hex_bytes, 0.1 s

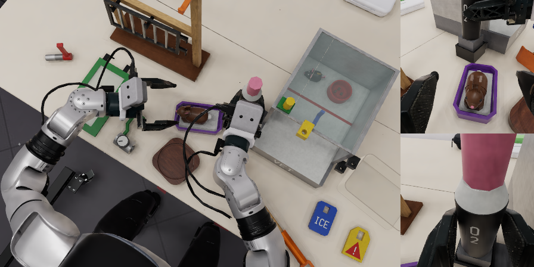R 104 737 256, 29 24 93, 95 0 -30, 41. L -59 745 244, 96 26 10, 10 0 -100, 77. Camera 849, 0 97 24, 100 0 0

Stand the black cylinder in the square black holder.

7E0802809800800800FFF800800800800800800116
